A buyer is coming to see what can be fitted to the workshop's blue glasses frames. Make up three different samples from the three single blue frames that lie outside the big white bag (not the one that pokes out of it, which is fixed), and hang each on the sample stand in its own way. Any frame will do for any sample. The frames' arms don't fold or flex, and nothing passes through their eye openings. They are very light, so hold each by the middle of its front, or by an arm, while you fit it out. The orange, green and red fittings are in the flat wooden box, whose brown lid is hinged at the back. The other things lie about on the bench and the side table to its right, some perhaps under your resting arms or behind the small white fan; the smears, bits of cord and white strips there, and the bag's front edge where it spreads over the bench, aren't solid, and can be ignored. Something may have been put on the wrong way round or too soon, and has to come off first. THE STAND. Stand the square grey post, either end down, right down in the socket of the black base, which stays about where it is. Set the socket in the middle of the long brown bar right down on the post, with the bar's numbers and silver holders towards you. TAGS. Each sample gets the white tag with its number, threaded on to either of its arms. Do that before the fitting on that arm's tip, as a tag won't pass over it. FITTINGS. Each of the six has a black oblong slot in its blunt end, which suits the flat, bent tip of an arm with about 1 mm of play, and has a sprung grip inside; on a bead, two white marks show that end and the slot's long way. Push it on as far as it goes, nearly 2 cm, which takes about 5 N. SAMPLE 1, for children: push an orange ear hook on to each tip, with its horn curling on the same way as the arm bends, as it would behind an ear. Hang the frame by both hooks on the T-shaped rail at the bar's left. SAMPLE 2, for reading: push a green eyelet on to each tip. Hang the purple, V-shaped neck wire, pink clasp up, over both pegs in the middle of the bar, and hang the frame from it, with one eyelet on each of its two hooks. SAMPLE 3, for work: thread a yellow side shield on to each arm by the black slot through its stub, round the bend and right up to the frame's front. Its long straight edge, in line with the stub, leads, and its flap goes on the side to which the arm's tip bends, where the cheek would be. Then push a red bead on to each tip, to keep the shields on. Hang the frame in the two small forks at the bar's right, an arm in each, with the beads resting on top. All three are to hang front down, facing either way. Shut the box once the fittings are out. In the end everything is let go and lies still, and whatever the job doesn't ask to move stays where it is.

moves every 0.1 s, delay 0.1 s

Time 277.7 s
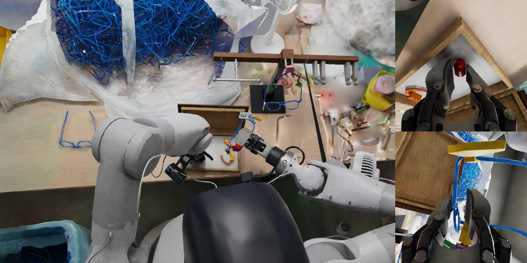C571 R530744329420509559476404483017e637696257 L496785320499600501425499566017e465656291

L500501500500500499484
L499501499500500500484
L499501499500500500484
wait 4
L499486499
L499471499
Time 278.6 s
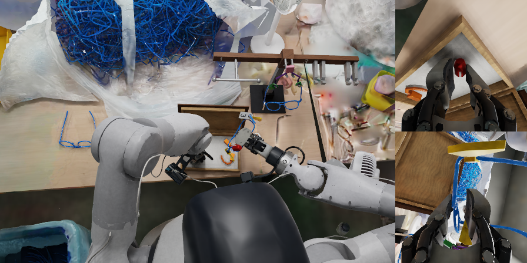C571 R530744329420509559476404483017e637696257 L496785320500600501425499566016e464656291

L501461502
L501475502
L499476501499498498490
L496469498497496497490
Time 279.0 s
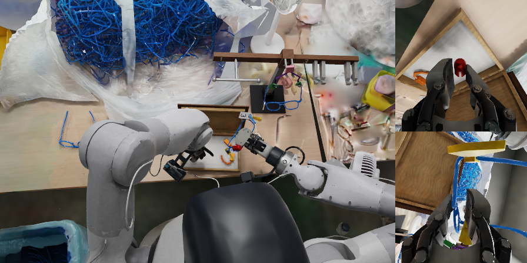C571 R530744329420509559476404483017e637696257 L495774320500600500425500566016e461648285

L496461502499495495490
L498476501500497497490e480490492
L498477500498495495490e475493493
L498470497495492492490
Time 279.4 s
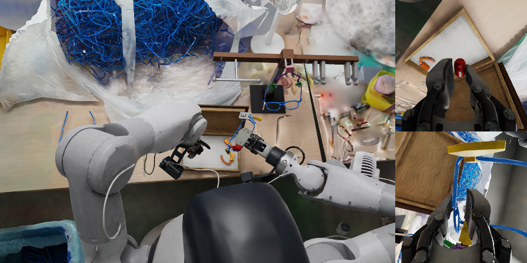C571 R530744329420509559476404483017e637696257 L494762320505600497421506561016e453643281

L496468500496492492490
L499467500497491492490
L501464498495489491490
L501473500497492493490
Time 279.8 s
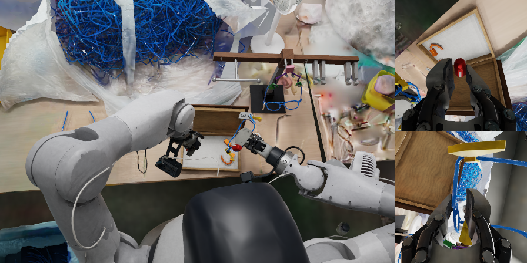C571 R530744329420509559476404483017e637696257 L494750318518598491415520549016e442640277

L503473502497491493490e477499491
L506467498495489490490e473500490
L506475501498493492490
L507477500497492493490
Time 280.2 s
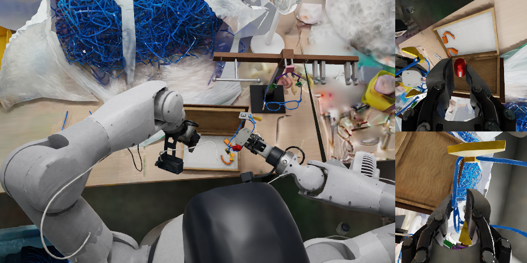C571 R530744329420509559476404483017e637696257 L495740317529595488412532536016e434639273

L512470497494489490490
L516466499495487489490
L518468498495487489490
L521470497495488489490e482504494
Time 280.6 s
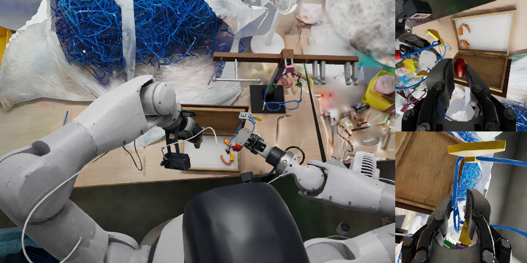C571 R530744329420509559476404483017e637696257 L501728316545588487413547517016e427639269

L522472497494488489490e483505496
R495493504503503505490 L527475496494488488490
R490487508507507510490 L528479495494488489490
R490494503504504506490 L516488496497493494490
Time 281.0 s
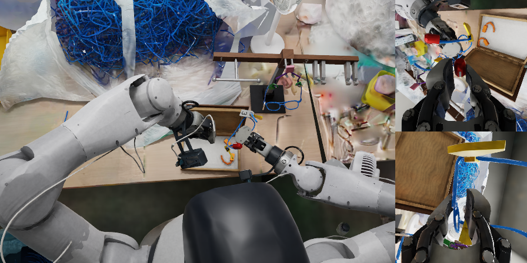C571 R529741331422502563481404479017e636696260 L511717315562578490421562496016e422640267

R490497502503503506490 L518489497497494494490
R489490507507506510490 L528484496495490491490
R490494503505504507490 L520489496497493494490e495504503
R490496503504504506490e482500526 L521493495496494494490e496506506
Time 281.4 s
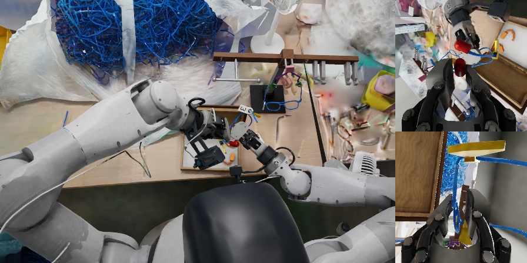C571 R526738334428489568489404473017e632699268 L520711315570571494429569483016e422640267

R490490507506506509490e476500533 L530490496494491491490
R488495503504503507490 L525493494496493493490
R493500500 L524497495497495495490
R498501499e491491509 L526499497497494495490
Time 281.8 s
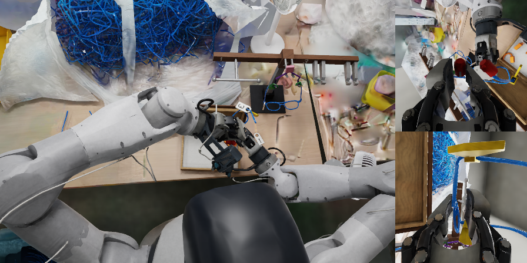C571 R523735335434477572497406467017e625701278 L529708314577563499439574472016e422642269

Re490487509 L524500497497495495490e506505511
R498501499 L519500496498496496490e503506511
L515499497498497497490
L507501501
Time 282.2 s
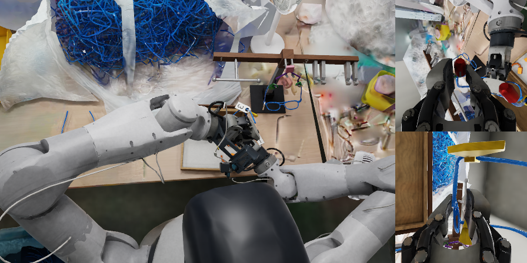C571 R523735335435476572498406467017e622698280 L539707313582558504448577463016e424643273

Re494492505 L502503506
Re493491505 L500503509
L500503507
L500503506
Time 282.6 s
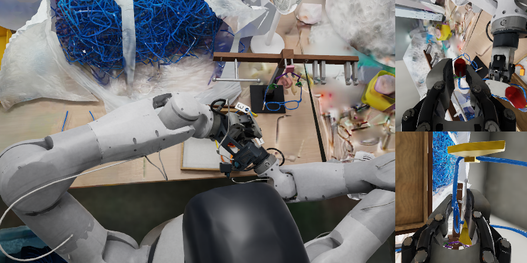C571 R522735335435476572498406467017e621696282 L540707315582557504448577463016e425643274

L500502506
L500502506500500499490
L500502506
Re496495502 L499502503
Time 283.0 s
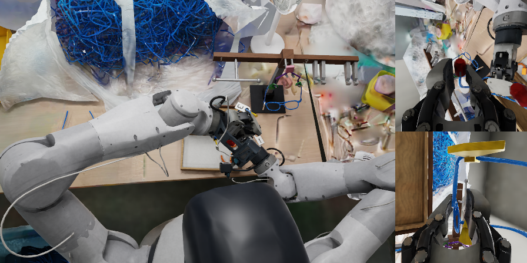C571 R522735335434476572498406467017e620696282 L540708317582557504449577463016e426644275

Re496495502
hold
hold
hold
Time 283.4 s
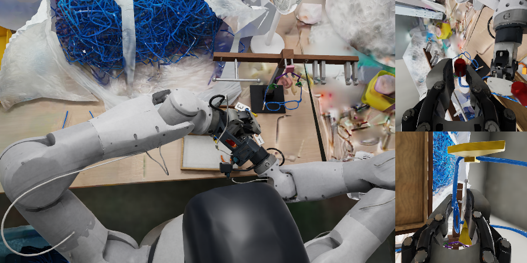C571 R522735335434476572498406467017e619695282 L540708318582556504449577463016e426644276

L501502503498500500490
L502504506
L501504508
L500503507
L499503508496501500490
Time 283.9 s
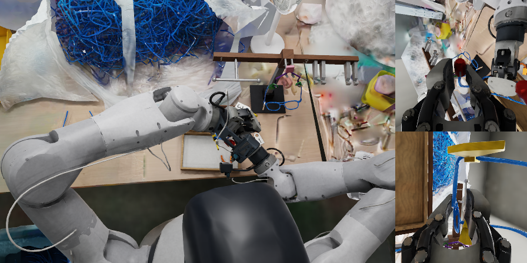C571 R522735335434476572498406467017e619695282 L540709320583556503449577461016e427645278

L499504509493503499490
L499503509495501499490
L498504510497500499490
L498503507496501499490
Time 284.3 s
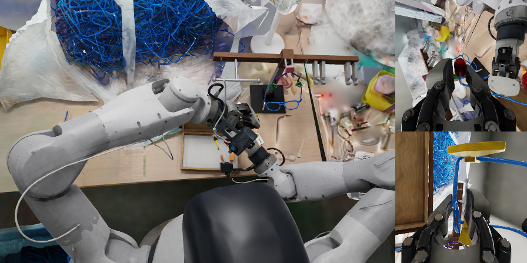C571 R523735335435476572498406467017e619695282 L540710322583555497449575458016e428647280

L498504508496500500490
L498504509
L499503508498499500490
L499502508497499500490e499507506
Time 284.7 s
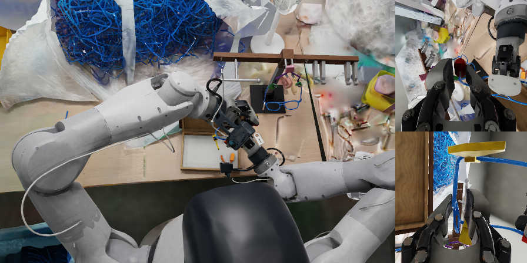C571 R523735335435476572498406467017e619695282 L540711324584554493449574455016e429649283

L499502506e498506505
L499501504
L499501503
L499501503
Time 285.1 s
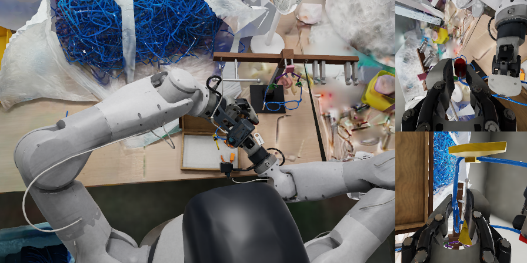C571 R523735335435477572498406467017e619695282 L540711325584553492449573453016e428651284

L499501503
L499501503
L499501503
L499501503
L499501503
L499501503
L499501503
L499501503
L499501503
L498500503501499500514
L498500503501499500514
L487493503500500500511
R504502504 L478484501
R504502503 L469485503500498501500
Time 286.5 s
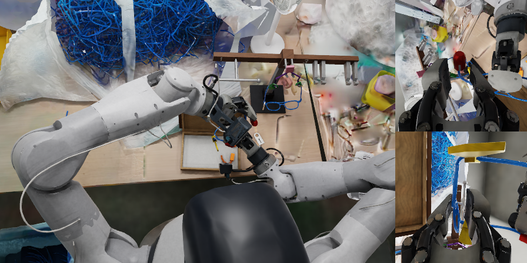C571 R522734335434476571498406466017e619695282 L536710326584554492449572453028e426651283

R502502502 L466489502499497502500
R502502502 L478493500e481504491
R517504503497504499490 L479502500498497503500e482506494
R532506505495506499490 L473510499496496506500
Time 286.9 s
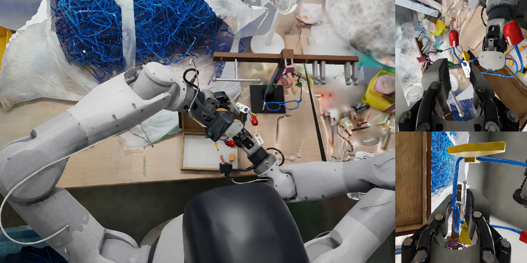C571 R523734335434476572498406467017e620694281 L525707328582556495449570450028e418651278

R539506505494506500490 L468514499496495507500
R525504503496504500490 L481506500498497503500
R525504503496505500490e518503477 L481507499497496504500
R532505504494506500490e524505468 L473511499496495506500
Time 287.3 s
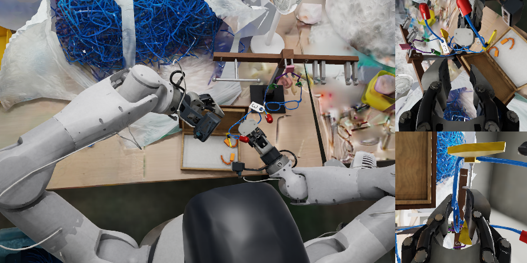C571 R533736336438481576496404472017e626692275 L515712328579562496447564444028e413652276

R540506506493508500490 L468513500496494506500e481508490
R524503504496505500490 L481507500498497504500e487507494
R524503504496505500490e514506474 L483506498497497503500
R532506504494506500490e519509462 L474511498496495505500
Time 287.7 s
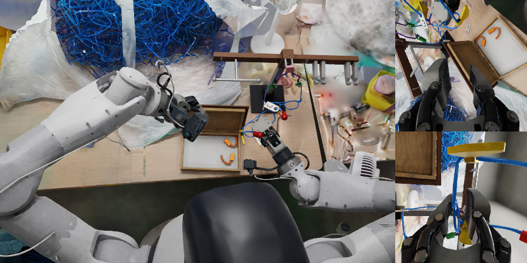C571 R545737338444487582494402481017e634693262 L504717329573568499447556437028e407654272

R540506506493508501490 L467514500496494507500
R525503503496505501490 L481507500498497504500
R525502503496506500490 L482506500498497504500
R532505504493507500490 L474510500496495506500
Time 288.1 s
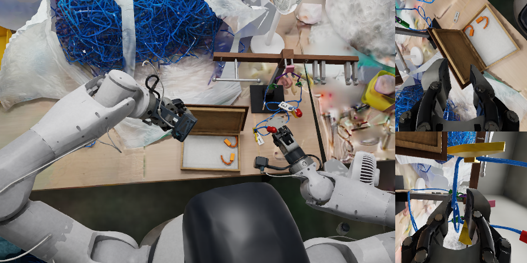C571 R557739339450494587493401489017e639695250 L493722329567574500447548430028e404655269

R538505506493508501490e504492474 L468513501496494506500
R524503504496505500490e502496485 L481507500498497503500e502492492
R525504504495506500490 L481507500497496504500e505489493
R533506505492508500490 L473511500496495507500
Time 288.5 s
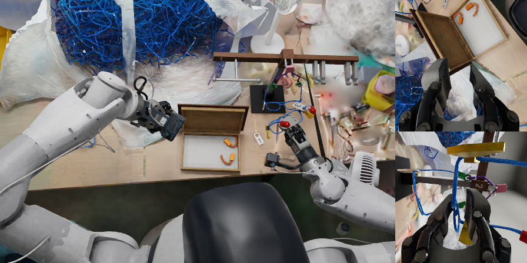C571 R567741341457500590492400496017e641693242 L484727329563578500449542425028e402655266

R537506506492509499490 L468514501496494507500
R523503503496506499490 L481507501498496503500
R523504503495506500490 L481506501498496503500e507489495
R530508505492508500490 L473510501497495506500e510486495
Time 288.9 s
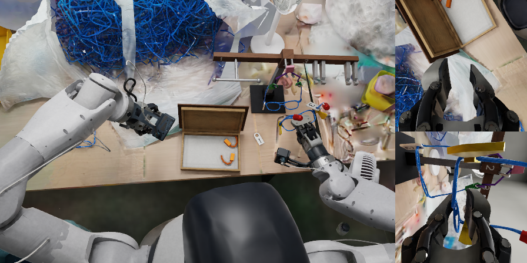C571 R579743343467510594493401508017e639683240 L473732329555583500451533419028e402654264

R535507506491509499490e496486491 L466514502496494508500
R522504504495505499490e498493493 L480507501497496504500
R520502505496506500490 L482507501497496504500
R526507505492508500490 L474510501497495506500e513488500
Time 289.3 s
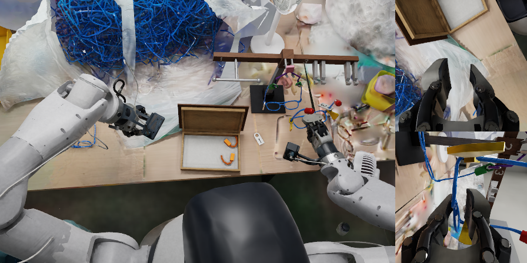C571 R589745345475519595494402518017e637678238 L462737330548588499455524414028e404651263

R531507506491509500490 L468514502496494507500e516486501
R520503504495506499490 L479507501498496505500
R517503504496506499490 L480507501498496504500
R521506505493508500490 L474511501496495506500e514492505
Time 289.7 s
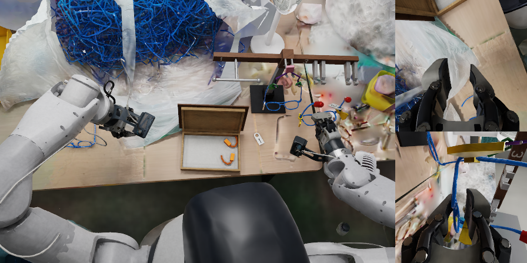C571 R597747347485529595496404528017e636676237 L452742330541591498459517410028e408648264

R525505507492509500490 L467514502495494507500e518491509
R516501505495505500490 L479509501497496505500
R511501507496504500490 L479510500497496505500
R511504510495506500490 L474513501496495506500e515496510
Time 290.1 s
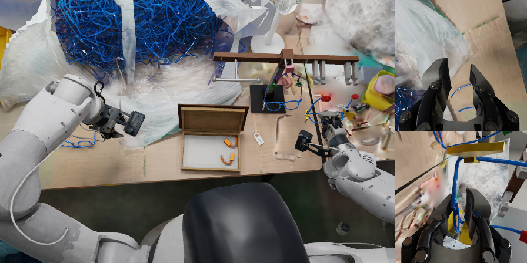C571 R604749349493538592499407538017e635675237 L442746330534594496464509407028e412646266

R512505512495507500490 L467516501496494507500e519496514
R507504507496504500490 L479509500497496505500
R504503510 L480509500497496504500
R503504515 L474512501496495505500
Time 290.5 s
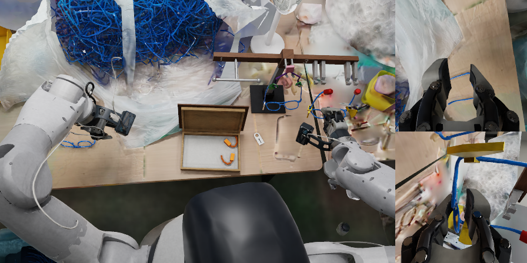C571 R607750353498543590501410543017e636676239 L431751331526596494470502405028e417645271

R503504518 L467516500495494507500e517504518
R502503511 L481510500497496504500e522499516
R502503503 L479510500497496506500
R502503500 L472513501496495507500
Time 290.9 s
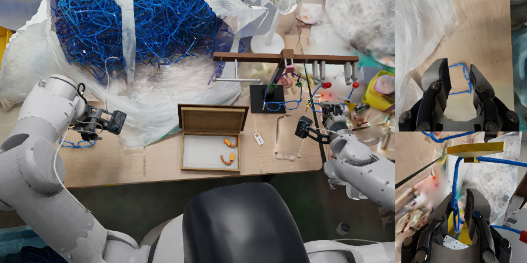C571 R607751358498543590501410543017e636679243 L421756331520598491477495403028e422647276

R503502500 L468516501495494507500
R503502500 L481509500497496504500e512507514
R503502499 L481509500497496504500e514508515
R503502499 L472512501496495507500
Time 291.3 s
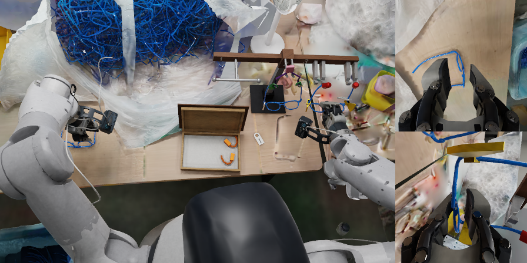C571 R607751358499543590501410543017e636679243 L411761331513598487484489402028e424651282

R502502499 L469515500496494507500
R502502500 L481510501497496504500
R502502500 L485508501498497503500e510511514
R502502499 L485508501498497503500e513512514
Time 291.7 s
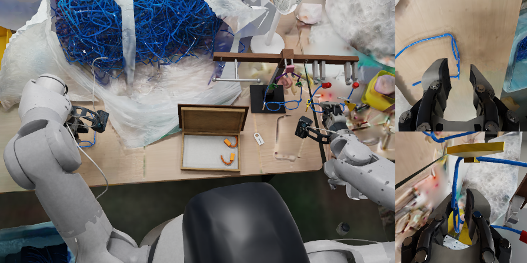C571 R607751358499543590501410543017e636679243 L401766332506598483492483402028e425656287

R503502499 L484507499497497504500
R503502499 L488506500498498502500
R502502500 L492505501499498501500
R502502500 L493504500499498501500e510508509
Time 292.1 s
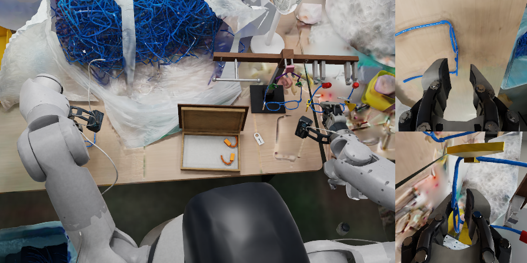C571 R607751358499543590501410543017e636679243 L395768332502598480496480402028e428660291

R502502499 L494503500e514508510
R503502499 L493502500499500502500
R503502499 L495502500499499502500
R502502500 L497502501
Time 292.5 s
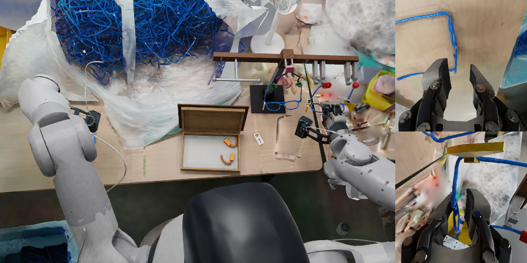C571 R607751358499543590501410543017e636679243 L392770332501598479498479402028e431663294

R502502500 L497502501499499501500
R502502499 L498501500e508506505
R502502499 Le508504504
R502502499
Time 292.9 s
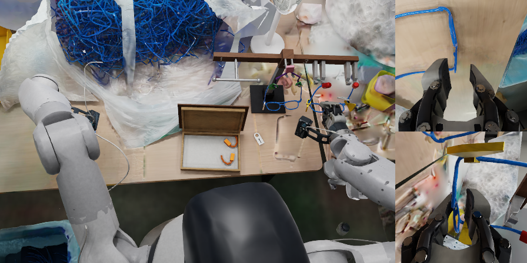C571 R607751358499543590501410543017e636679243 L391771332500598478500478402028e432665295

R502502499
R503502500 L503500501
R503502500 L502500501
R502502500
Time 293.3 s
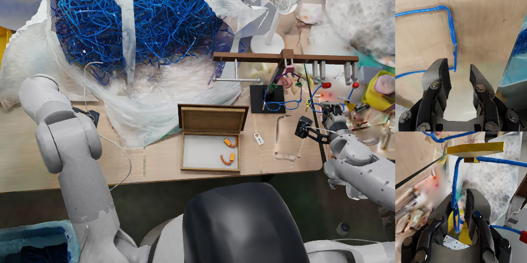C571 R607751358499543590501410543017e637679243 L391770332500598478500478402028e432665295

R502502499
R502501499
R502501500
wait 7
R498500503500500501490
R496499505500500502490
R497499507
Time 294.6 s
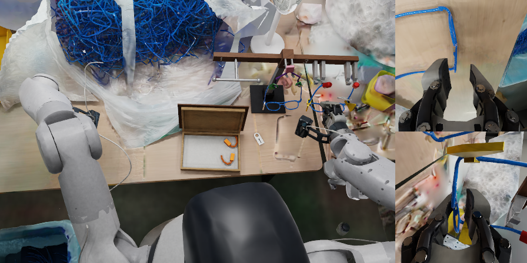C571 R607752359499544590503410544017e637679243 L391770332500598478500478402028e432665295

R498500509
R499500509501500500490
R499500509
R500500509502500500490
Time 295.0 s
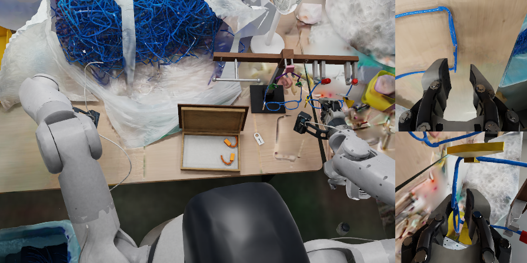C571 R606751362498543590503410543017e637680246 L391770332500598478500478402028e432665295

R500500509
R500501508502500500490
R499500509503499500490
R499501509505499500490
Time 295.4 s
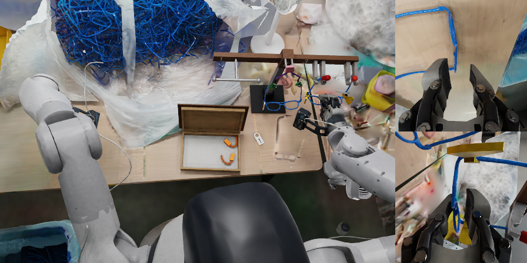C571 R607752365499540591504409540017e636682249 L391770332500598478500478402028e432665295

R500502508507500499490
R500504507506500499490
R500505506505500500490
R500502505504500500490
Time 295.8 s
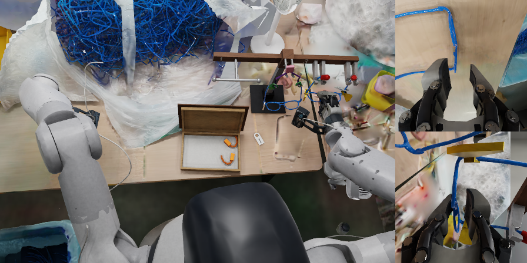C571 R607752369498532595504405532017e636684252 L391770332500598478500478402028e432665295

R499503504504500500490
R499502505505500500490
R499503505505500499490
R500502503
